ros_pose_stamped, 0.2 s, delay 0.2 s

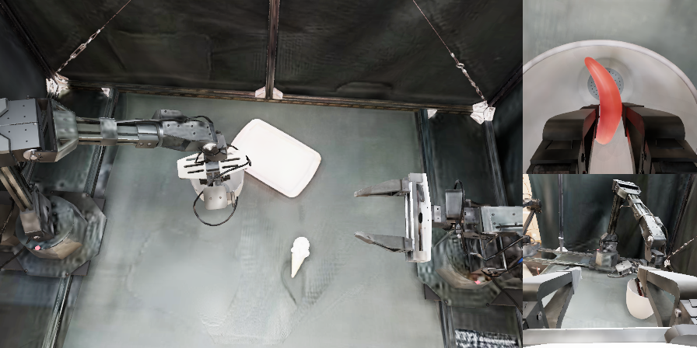R -3 -173 299, -2 100 3, 99 1 12, 61. L 148 114 57, 0 1 -100, -24 97 1, 21. Camera -254 -3 980, 42 1 -91, 7 -100 2
right_pose: {position: {x: -0.0027, y: -0.1731, z: 0.2991}, orientation: {x: -0.458, y: -0.523, z: -0.533, w: 0.482}}
right_gripper: {position: 0.0610}
left_pose: {position: {x: 0.1476, y: 0.1141, z: 0.0574}, orientation: {x: -0.123, y: 0.992, z: 0.004, w: 0.002}}
left_gripper: {position: 0.0206}

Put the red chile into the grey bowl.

right_pose: {position: {x: -0.0027, y: -0.1731, z: 0.2993}, orientation: {x: -0.458, y: -0.523, z: -0.533, w: 0.482}}
left_pose: {position: {x: 0.1462, y: 0.1158, z: 0.0512}, orientation: {x: -0.125, y: 0.992, z: 0.011, w: 0.003}}
left_gripper: {position: 0.0000}
